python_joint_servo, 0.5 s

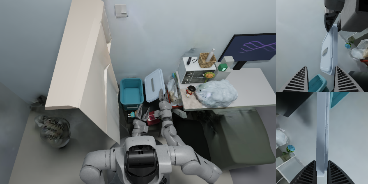R joints -79 -45 -21 -139 -122 -26 41, 522 -212 269, 100 -3 -8, 8 74 67, 26. L joints 88 -5 22 -102 62 -22 23, 430 -66 185, 93 -32 17, -15 -77 -62, 62. Camera -128 21 1352, 52 -3 -86, -5 -100 1
right.servo_j([-1.378, -0.792, -0.358, -2.427, -2.131, -0.447, 0.720])
right.gripper.move(0.026)
left.servo_j([1.533, -0.093, 0.392, -1.780, 1.088, -0.390, 0.404])
left.gripper.move(0.062)

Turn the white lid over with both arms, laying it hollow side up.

right.servo_j([-1.288, -0.733, -0.403, -2.600, -2.194, -0.300, 0.969])
right.gripper.move(0.000)
left.servo_j([1.467, -0.097, 0.427, -1.722, 1.092, -0.368, 0.467])
left.gripper.move(0.069)
